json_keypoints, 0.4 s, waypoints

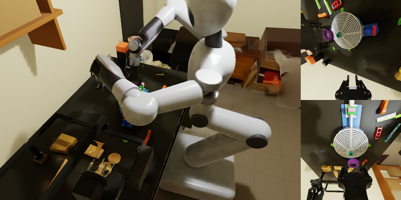R 411 18 201, -2 26 -96, -100 -6 0, 42. L 573 115 232, 33 -41 -85, 9 91 -41, 24. Camera 44 879 976, 21 -69 -69, -96 -29 0
{"right": {"points": [413.6, -14.1, 316.4, 442.0, 19.4, 200.6, 380.5, 15.7, 200.8]}, "left": {"points": [532.6, 164.4, 333.6, 574.5, 134.5, 223.0, 570.7, 94.6, 241.1]}}

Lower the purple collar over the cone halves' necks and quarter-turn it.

{"right": {"points": [423.5, -13.1, 280.8, 432.4, 19.1, 165.2, 412.4, 18.1, 165.0]}, "left": {"points": [532.7, 164.4, 333.6, 574.6, 134.8, 222.8, 570.7, 94.3, 241.2]}}
